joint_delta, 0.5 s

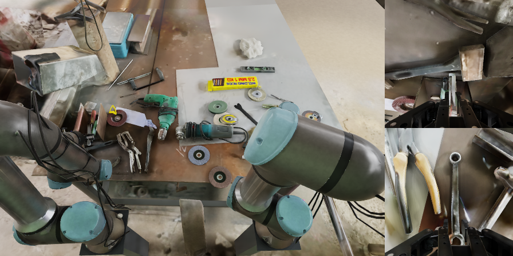R joints 61 -94 148 -144 -90 -136, 332 -362 18, 1 0 -100, -95 -30 0, 28. L joints 91 -75 155 -208 -86 -5, 415 485 52, 61 8 -79, -12 99 0, 15. Camera -160 -17 969, 55 0 -83, -2 -100 -1

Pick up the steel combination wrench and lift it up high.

R500503503494500500501 L498364511625501499499
